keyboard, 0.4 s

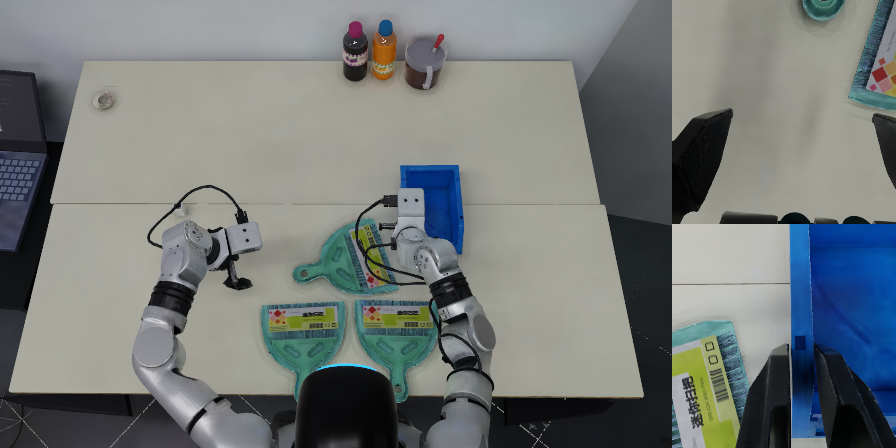R 118 1046 477, 0 76 64, 100 0 0, 13. L -194 1012 380, 40 91 11, 27 -1 -96, 82. Camera 1117, -2 91 41, 100 2 0

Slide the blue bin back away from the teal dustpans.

R> d33 s1 q2 x13
